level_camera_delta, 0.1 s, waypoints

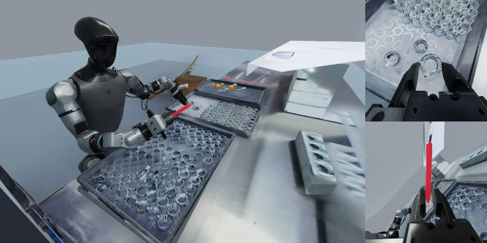R -27 275 501, 80 -27 54, 52 75 -40, 11. L 23 450 981, 67 73 -11, -14 -2 -99, 43. Camera 509, 0 52 86, 100 0 0

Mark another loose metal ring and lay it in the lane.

R500500500500500500489 L490460380490548474457
